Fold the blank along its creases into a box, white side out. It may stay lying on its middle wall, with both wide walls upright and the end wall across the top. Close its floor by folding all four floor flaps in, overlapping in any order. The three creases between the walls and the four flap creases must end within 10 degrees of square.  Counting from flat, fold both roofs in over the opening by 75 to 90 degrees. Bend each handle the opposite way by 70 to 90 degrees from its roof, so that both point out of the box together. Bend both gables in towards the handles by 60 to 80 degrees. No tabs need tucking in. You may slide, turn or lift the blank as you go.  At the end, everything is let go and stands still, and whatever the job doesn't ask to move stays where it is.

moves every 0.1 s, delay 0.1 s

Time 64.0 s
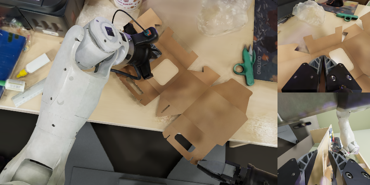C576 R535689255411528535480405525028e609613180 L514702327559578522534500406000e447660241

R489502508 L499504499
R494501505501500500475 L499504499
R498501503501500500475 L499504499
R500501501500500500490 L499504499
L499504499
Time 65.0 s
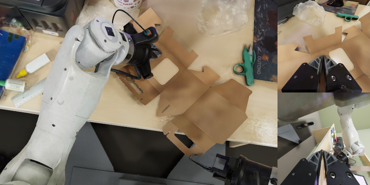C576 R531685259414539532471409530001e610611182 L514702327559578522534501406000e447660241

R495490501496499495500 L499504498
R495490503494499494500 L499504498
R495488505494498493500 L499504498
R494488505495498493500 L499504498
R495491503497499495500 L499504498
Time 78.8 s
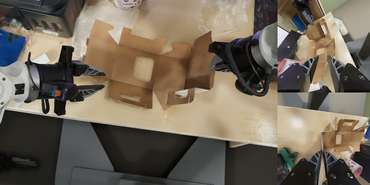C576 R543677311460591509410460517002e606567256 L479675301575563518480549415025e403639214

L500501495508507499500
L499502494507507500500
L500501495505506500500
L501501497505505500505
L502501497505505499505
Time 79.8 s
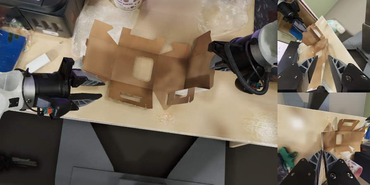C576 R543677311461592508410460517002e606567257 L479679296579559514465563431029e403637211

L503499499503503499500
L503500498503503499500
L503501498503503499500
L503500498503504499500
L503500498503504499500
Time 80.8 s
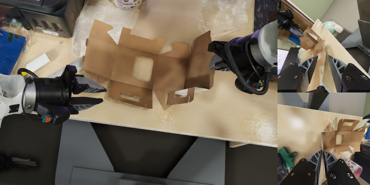C576 R543677311461591508410460517002e606567257 L479681294581557511459570441029e404638210

L502498500
L503497501
L503497501
L503497501
L502497501
L501498501
hold
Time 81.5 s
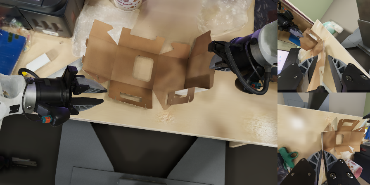C576 R543677311461591508410460517002e606567257 L480681294582557511459570442029e404638210

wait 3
L504504501500500498500
L508509501500500496500
L508513502499500495500
L506510502499500496500
L506510502499500496495
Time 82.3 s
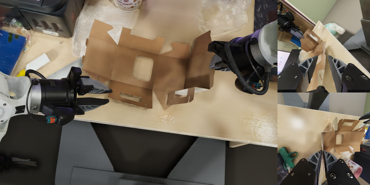C576 R543677311461591508410460517002e606567257 L483684294585551510463572442029e407641211

L508512502499500496495
L508513503499499496500e502504506
L507510503500499496500e499501506
L502507500499501499475
L499503499499500500476
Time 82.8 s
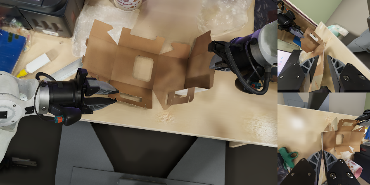C576 R543677311461591508410460517002e606567257 L487689295589545510468574441011e408643213

L498501500500500500489
hold
hold
hold
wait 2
L503496501503501505500
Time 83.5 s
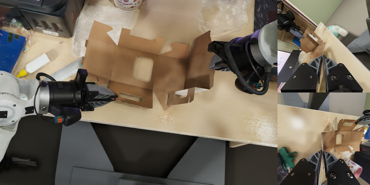C576 R543677311461591508410460517002e606567257 L487689295589545509468574441001e408643213

L506492501507502510500
L508488500508502510500
L509488500508502510500
L510488500508503510500
L511488499507503509500e497499504
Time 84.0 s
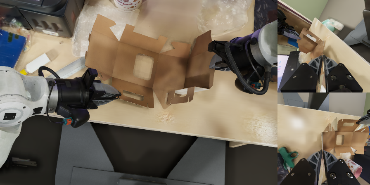C576 R543677311461591509410460517002e606567257 L489685295579560514452574452001e408643213

L512489499507504510500e497500507
L513489499508505511500
L513489500507504509500
L514490500507504509500
L515490500508505510500
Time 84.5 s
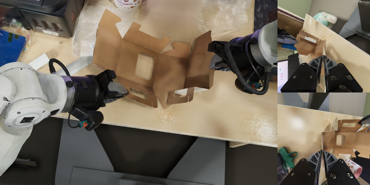C576 R543677311460591508410460517002e606567257 L494681295567572518436568465001e408644217

L514490500507505509500
L514491500506505510500
L515492500507506511500
L515492501506506509500
L516493501506506509500
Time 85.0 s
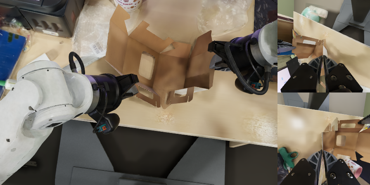C576 R543677311460591508410460517002e606567257 L500678296554582522421558479001e412648227

L517494501506506510500e504503535
L515494500505505509500e500499535
L515495500506507510500
L516496500506508511500
L515497501505506509500e510499536
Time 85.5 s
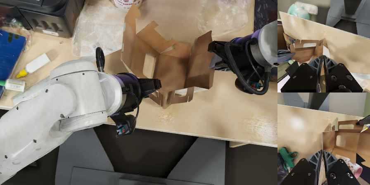C576 R543677311461592508410460517002e606567257 L506676296539588526409542493001e416648245

L514498501504505509500e493479557
L513499500503506510500
L512498501504507510500
L509498502504505507500
L508499502503504507500
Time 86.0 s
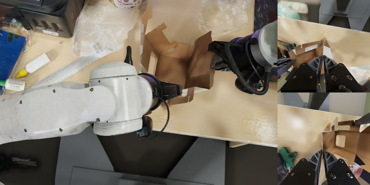C576 R543677311461592508410460517002e606567257 L512676296527592529404528502001e419637270

L508500500502503507500e512462546
L508499501503503507500
L507499501503502506500
L507500501502502506500e517472527
L506499501502502505500e517473524
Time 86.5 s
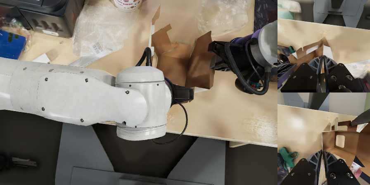C576 R543677311461592508410460517002e606567257 L515677295517594531401516505001e426623286

L505499501502502503500
L504500501501501503500
L504501500500501504500e514484513
L505501499501501504500e515481513
L504500500502501503500
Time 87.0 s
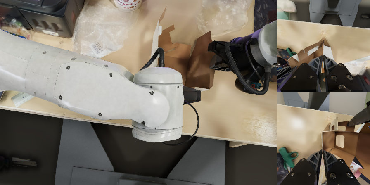C576 R543677311461592508410460517002e606567257 L516677295511594532401510506001e432615293

L504500500501501503500
L504501500501500503500e516483510
L504501499501500503500e517481511
L505500500501501504500
L505500500501501504500
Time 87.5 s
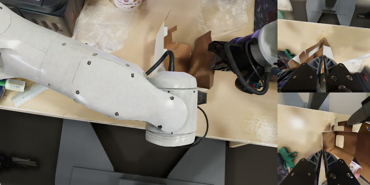C576 R543677311461592508410460517002e606567257 L518678295506594533400504506001e440608298

L504501500501501503500e516483507
L504501499501501503500e517480507
L503499501
L502500501
Le504494501
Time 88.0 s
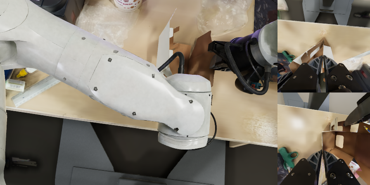C576 R543677311461591508410460517002e606567257 L519678295501594534400499507001e446602300

Le503494501
hold
hold
hold
L501500499500500500514
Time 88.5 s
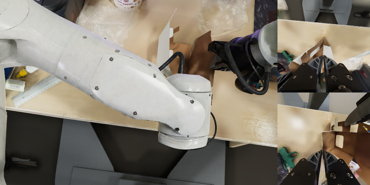C576 R543677311461591508410460517002e606567257 L519678295501594535400499507001e447601300

L501500499500500500511
L500500500500500500507
hold
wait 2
L499494498499499500500
L499489496499498499500
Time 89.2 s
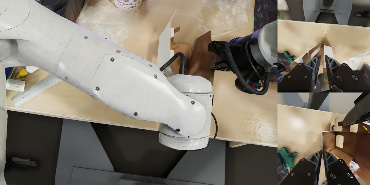C576 R543677311460591508410460517002e606567257 L519678294501594534400499506011e447599300

L501485496499498498500e500480502
L500485495498499498500e500475503
L500484498500499498500
L499486496500498498500
L500488496e500480500
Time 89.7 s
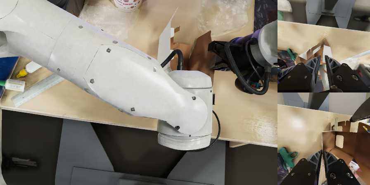C576 R543677311460591508410460517002e606567257 L519670292503595532400502503011e445593301

L499488496496496495500e491479499
L497486497494492492500
L497488498495493493500
L499490496494492491500
L498490495491489489500e472495492
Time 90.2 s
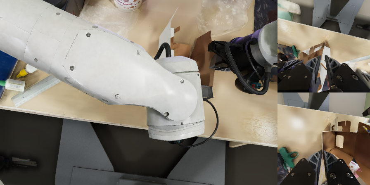C576 R543677311460591508410460517002e606567257 L518665290511597523401513490011e437589299

L496489495490489488500e468495489
L495487499492489489500
L496488496491488488500
L496489495491488488500
L496490495491488488496
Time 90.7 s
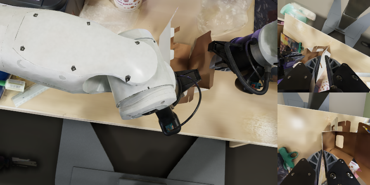C576 R543677311460591508410460517002e606567257 L515659288528596509411529465011e421591293

L497490496491488488500
L497490498490489489500
L497491499490489489500
L498492502491488488500
L498493502491488488500
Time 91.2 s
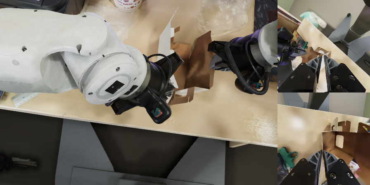C576 R543677311460591508410460517002e606567257 L514654287546589500428537441006e407597283

L498493503491488488500
L499494504490489489500
L500496507490489489495
L500497511491488489495
L500498512491488489500
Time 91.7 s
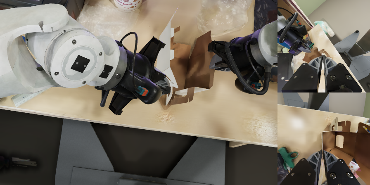C576 R543677311460591508410460517002e606567257 L514651290564577496451537421000e398602273

L501499513490488489500e491511483
L501501514491488489500e494511486
L501501515491489490500
L500502510494493494500
L501501512495493493500
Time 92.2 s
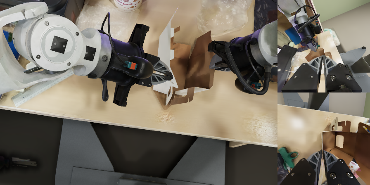C576 R543677311460591508410460517002e606567257 L516650296577564498472530409000e394605267

L503500513492491491500
L500502512494492494500
L501502511494492493500
L502501513493491491500
L500502511494493494500
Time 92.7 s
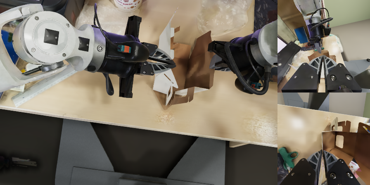C576 R543677311460591508410460517002e606567257 L518650302586552503491521403000e393607265

L501501511494493493500
L502500514493491491500
L501502511494492494500
L502502511494493493500
L503501513493491491500
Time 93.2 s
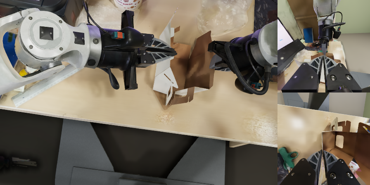C576 R543677311460591508410460517002e606567257 L519650308591541509506509401000e393610263

L501503511494492493500
L501507506496496496500e502511497
L501512505497497497500e503512497
L501512504497497497500
L505509501
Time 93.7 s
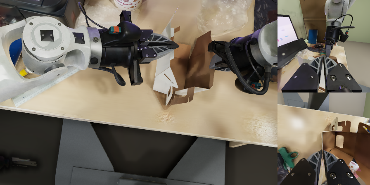C576 R543677311460591508410460517002e606567257 L520654312593534515516500401000e394614263

L510508499500500501500
L512507498
L512508498
L511510499499500502500
L511511498499500503500
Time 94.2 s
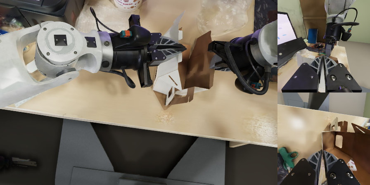C576 R543677311460591508410460517002e606567257 L525657311592536515516500401000e398618265

L511510499
L509507499499500501500
L506509499499500503500
L505511499499500503500
L505511500500500503500
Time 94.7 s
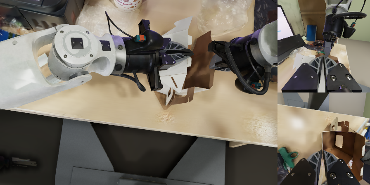C576 R543677311460591508410460517002e606567257 L529662311591540515516500401000e401621268

L505510500500500503500
L505508499499500503500
L504507500
L503505500500500501500e504507499
L501506500500500502500e504507499
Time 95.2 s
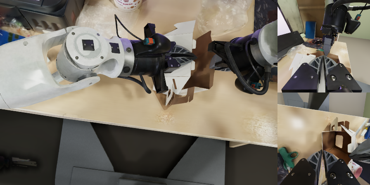C576 R543677311460591508410460517002e606567257 L531666310589544514516500401000e404623269

L501506500499500502500
L501506501500500502500
L501505500500500502500
L501505500
L501505500500500502500
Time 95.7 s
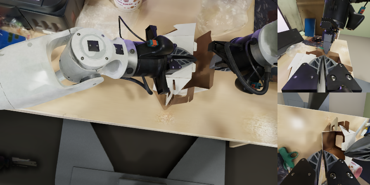C576 R543677311460591508410460517002e606567257 L532669310587547514516500401000e405625269

L500505500
L501503500500500502500
L500504501
L501503501500500501500
L501504500
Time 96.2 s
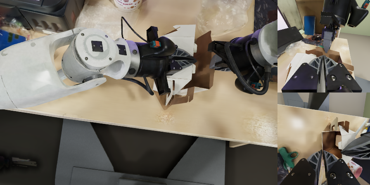C576 R543677311460591508410460517002e606567257 L532671310586550514516500401000e406625270

L501504500499500502500
L500505500
L501503500
L501504500500500501500
L500504500
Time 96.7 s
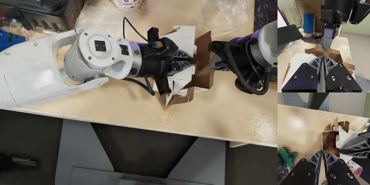C576 R543677311460591508410460517002e606567257 L532673310584552514516500401000e406626271

L500502500
hold
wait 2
L496497497
L493494494
L491492492
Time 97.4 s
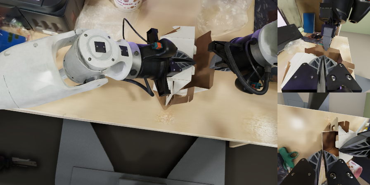C576 R543677311460591508410460517002e606567257 L531673309584552514516500401000e406625270

L491490492
L493493494
L493497494501496498500
L491500492502491496500
L491502488502491495500
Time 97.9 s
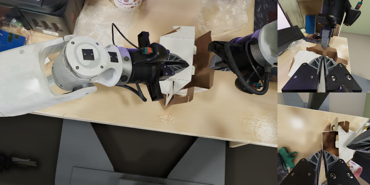C576 R543677311460591508410460517002e605566258 L526670307584549521523501403000e400623265

R496499501499500495499 L491503486502491495500
R492497502499500491499 L490504486501490495500
R489496502499499490499 L491504486501491495500
R489497501499499490499 L490504487501491495500
R488497502499499490499 L490504487501491495500
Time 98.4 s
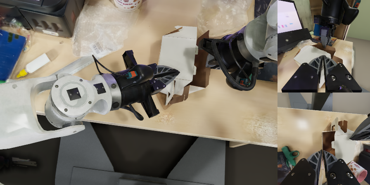C576 R540676311473596506406472519002e598563263 L521670302583539539541503409000e395623256

R489497502499499490499 L491504486502491495500
R489497502499498489499 L491504486502491495500e497505482
R488498502499499489499 L490505486501491494500
R488499503499499490499 L490505488501490494500
R493500501499499494499 L497510490500493497500
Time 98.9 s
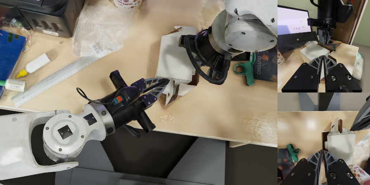C576 R535675312491600502402491520002e587559270 L515671298578529555557502418000e394625249

R497501500 L504514492500496498500
L505514496501496497500
L504514495500496498500
L503512501
L502509508
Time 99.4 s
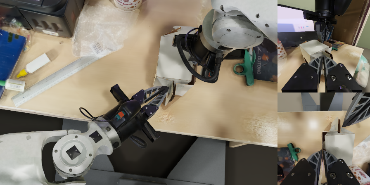C576 R534675312493600502402493519002e583558272 L517678296576526560562500422000e396630247

L500507513
L500504511
L500501505
hold
L495498498
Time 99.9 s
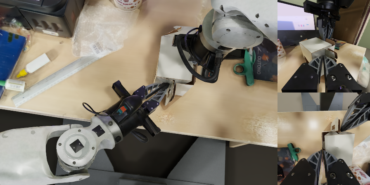C576 R534675312493600502402493519002e583558272 L517680299575526560562500422000e397631247

L490496495
L488496492
L489496491
L489497490
L491497492e493492491
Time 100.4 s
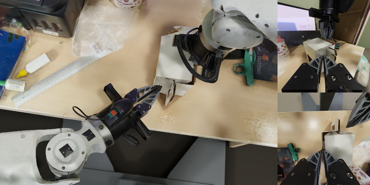C576 R534675312493600502402493519002e584558271 L511678296575525561563501422000e394627245

R502498500500500502499 L496505496
R504497500501500504499 L499511499
R505496500501500505499 L500515500
R505495499501500505499 L500515499
R505495500501500506499 L500515499
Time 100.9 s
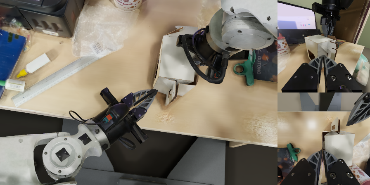C576 R535674312487599503403487518002e588559269 L510683295575525561563500422000e394628244

R505495500501500506499 L500515499
R505495500501501505499 L500515499
R504495499501501505499 L500515499
R505495500501500505499 L500515499
R505495500501500505499 L500515499
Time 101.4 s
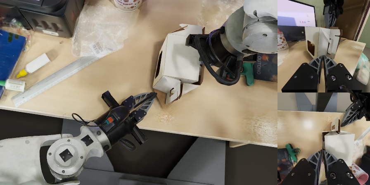C576 R538672311479598505404478518002e595559264 L510690295575525561563500422000e396631243

R504495500501501506499 L500516499
R504496499501500506499 L500515499
R508493499501500508499 L500509499e503505494
R510491499502501511499 L500503499e501503494
R509492501502502509499
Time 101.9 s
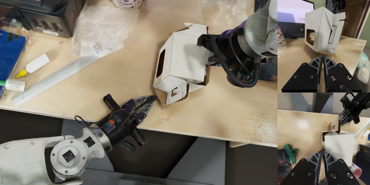C576 R540670311469595506407468517002e601561259 L510695295576526560562500422000e398634242

R504495500500501505499 L506500500
R501497500 L512500500
L510499501
L505495501
L503491500
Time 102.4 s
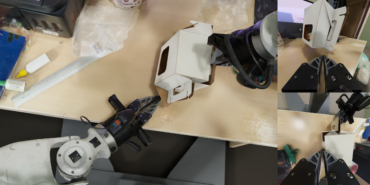C576 R542669311463593507409462517002e605563255 L514695295575526560562500422000e400636242

L503490499
L503491500
L503491500
L503490500
L501493501
